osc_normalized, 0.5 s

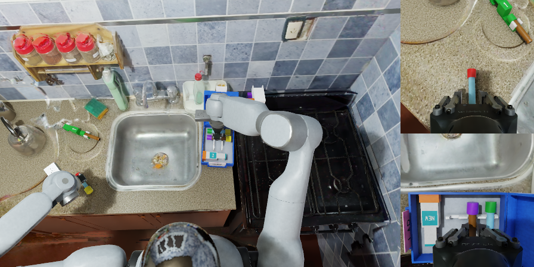R 529 -110 33, 5 -1 -100, 99 -10 5, 16. L 335 482 58, 31 25 -92, 63 -78 0, 34. Camera 21 -42 1143, 43 1 -90, -3 -100 -2

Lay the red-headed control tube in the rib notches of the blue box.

[0.006, 0.000, -0.086, 0.000, 0.000, 0.000, 1.00, 0.000, 0.000, 0.000, 0.000, 0.000, 0.000, 0.33]
